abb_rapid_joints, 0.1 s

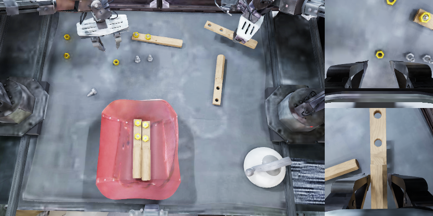R joints -59 -5 38 11 46 -38, 261 -272 85, 9 21 -97, 89 -46 -2, 26. L joints 34 8 19 -1 62 -70, 199 159 92, 0 -1 -100, 24 -97 1, 36. Camera -246 -27 831, 30 1 -95, 3 -100 0
T_ROB_R: MoveAbsJ [-59.1,-5.4,37.6,11.1,46.3,-37.8], vmax, fine, tool0;
T_ROB_R: g_MoveTo 26.4;
T_ROB_L: MoveAbsJ [34.2,8.1,19.0,-0.8,62.1,-69.9], vmax, fine, tool0;
T_ROB_L: g_MoveTo 35.9;

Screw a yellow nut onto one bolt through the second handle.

T_ROB_R: MoveAbsJ [-50.0,-0.3,27.5,11.4,50.8,-42.2], vmax, fine, tool0;
T_ROB_R: g_MoveTo 0.0;
T_ROB_L: MoveAbsJ [42.3,-1.5,31.8,-0.5,59.4,-66.8], vmax, fine, tool0;
T_ROB_L: g_MoveTo 39.7;
